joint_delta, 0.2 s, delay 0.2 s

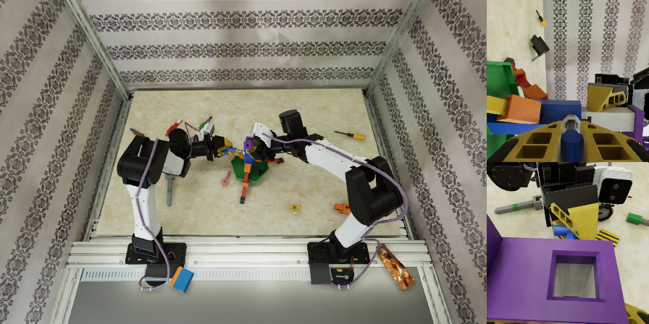R joints 26 94 59 -7 -41 -31, 325 -21 168, 19 84 -50, 97 -23 -1, 22. L joints -11 119 44 74 70 -90, 355 63 139, 12 -99 -1, 1 -1 100, 12. Camera -173 -11 966, 49 2 -87, 0 -100 -2

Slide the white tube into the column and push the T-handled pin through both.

R500500500500500500478 L475501503500474503488
